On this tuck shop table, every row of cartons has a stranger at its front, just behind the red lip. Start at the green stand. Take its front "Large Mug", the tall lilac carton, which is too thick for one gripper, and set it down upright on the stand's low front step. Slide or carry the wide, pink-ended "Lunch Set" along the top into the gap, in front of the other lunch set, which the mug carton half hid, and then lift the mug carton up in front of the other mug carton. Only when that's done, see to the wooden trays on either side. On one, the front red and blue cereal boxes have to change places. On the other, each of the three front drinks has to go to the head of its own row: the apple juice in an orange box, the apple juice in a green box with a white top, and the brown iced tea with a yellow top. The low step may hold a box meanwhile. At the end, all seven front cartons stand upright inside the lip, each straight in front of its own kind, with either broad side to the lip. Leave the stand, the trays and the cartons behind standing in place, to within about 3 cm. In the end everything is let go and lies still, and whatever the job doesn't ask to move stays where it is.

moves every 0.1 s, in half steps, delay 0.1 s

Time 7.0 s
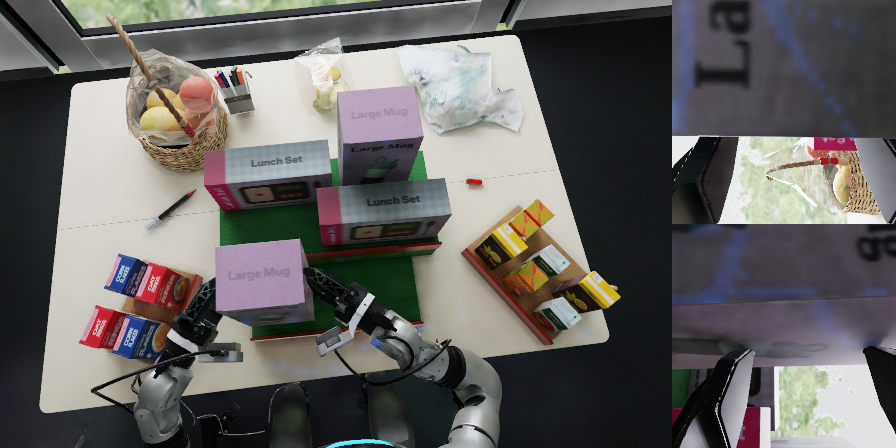C571 R487672281418501557501400503062e560692237 L456671279548501587501600499062e437695201

R474550468504484502500 L541556487506518504500
R483528479506490500500 L527532488506514502500
R495512490504494500500 L513516493502508500500
R502502494504496500500 L502504494502504500500
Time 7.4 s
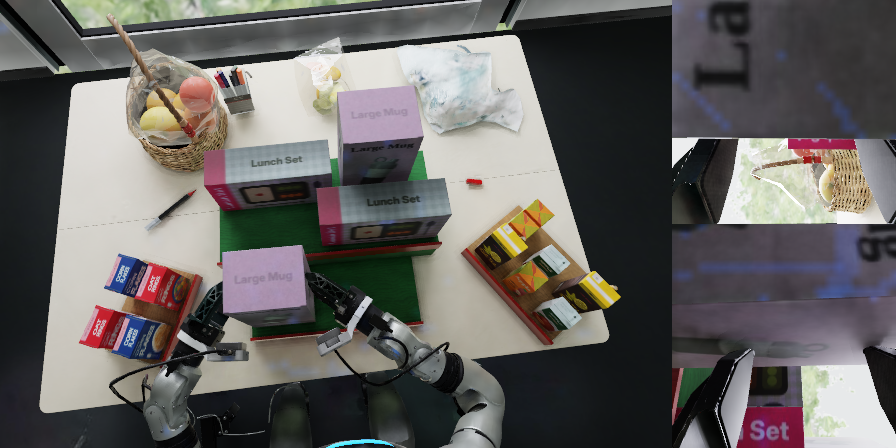C571 R487679282418502557499400502062e561694234 L456678279548501588500600499062e439698199

R510500499502500500500 L496504496500502500500
R514500501 L490504497500500498500
R516500501 L486506497
R518504501 L484508497
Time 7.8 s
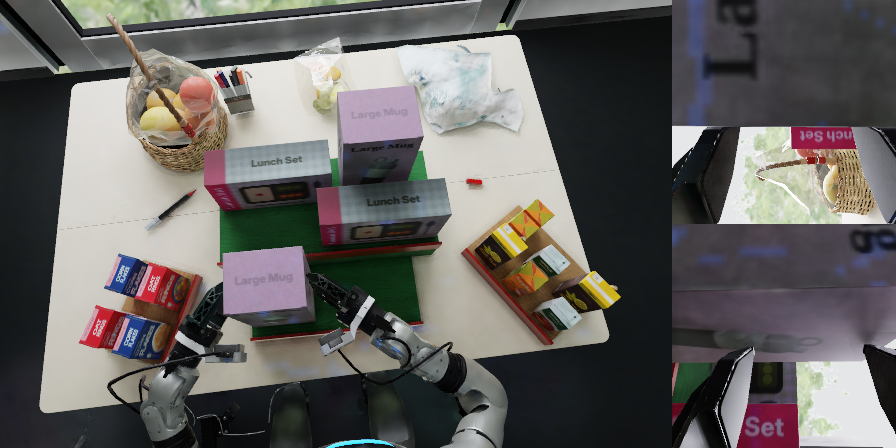C571 R488678282417500556499400499062e563694233 L455678279549500587499600501062e439697199

R518504499 L484508497
R518504499 L486508497
R518504497 L486508495
R512504497 L488506495
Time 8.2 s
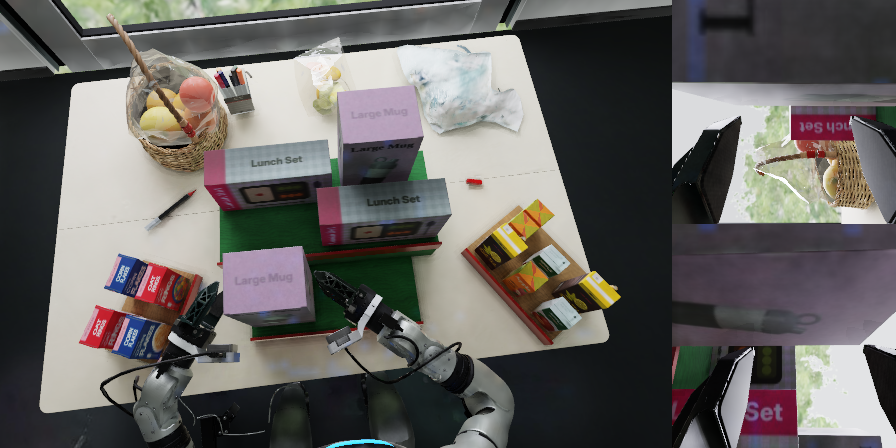C571 R491678282417500556499400500062e565693232 L451678279548500587500600501062e438696199

R506504496 L494506496
R502504496 L498508498
R502506498 L502508498
R502506498 L502508498
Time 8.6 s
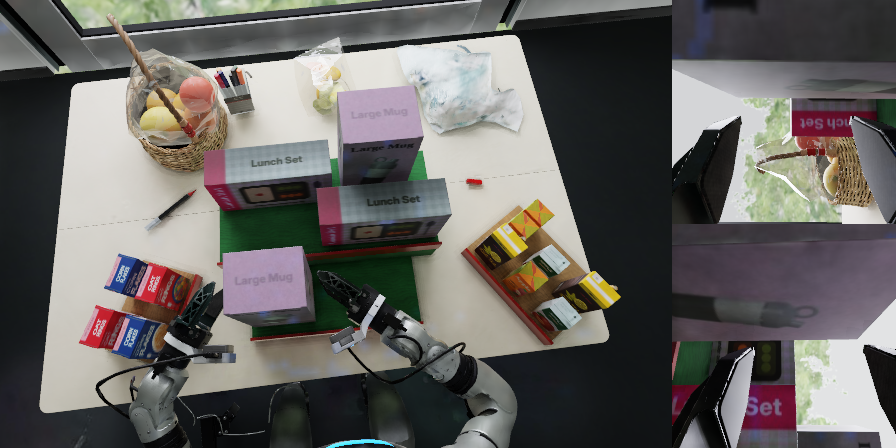C571 R492678282417500556500400500062e566693232 L450678278548499587500600501062e438696199

R502506498 L502508498
R502504498 L502508496
L502508498
L502506498
